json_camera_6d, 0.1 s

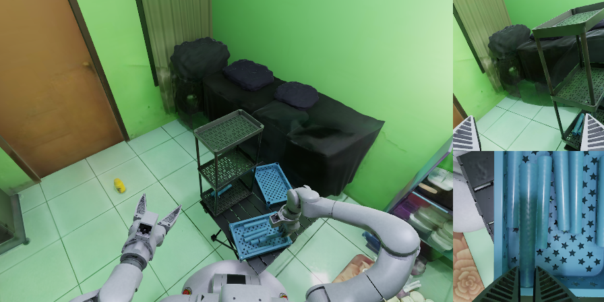R 275 408 1136, -2 69 72, -30 -69 66, 16. L -224 178 798, 5 -44 90, 94 32 10, 119. Camera 1187, 2 -70 -72
{"right": {"position": [0.275, 0.408, 1.136], "rotation": [-0.952, 0.205, -0.226, -0.304, -0.691, 0.656], "gripper": 0.016}, "left": {"position": [-0.224, 0.178, 0.798], "rotation": [0.330, -0.841, -0.428, 0.943, 0.318, 0.101], "gripper": 0.119}}

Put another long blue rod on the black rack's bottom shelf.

{"right": {"position": [0.272, 0.406, 1.135], "rotation": [-0.951, 0.202, -0.235, -0.309, -0.692, 0.653], "gripper": 0.008}, "left": {"position": [-0.224, 0.178, 0.798], "rotation": [0.330, -0.841, -0.428, 0.943, 0.318, 0.101], "gripper": 0.119}}
